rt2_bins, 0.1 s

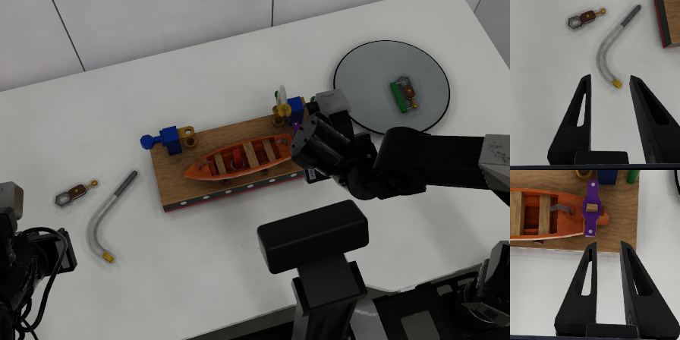R 280 -123 127, 69 2 -72, 3 -100 0, 20. L 227 301 183, 67 -17 -72, -14 -98 10, 34. Camera -105 101 902, 43 -13 -89, -28 -96 0

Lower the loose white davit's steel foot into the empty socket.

0 129 120 132 129 127 128 199 129 128 127 124 131 133 164
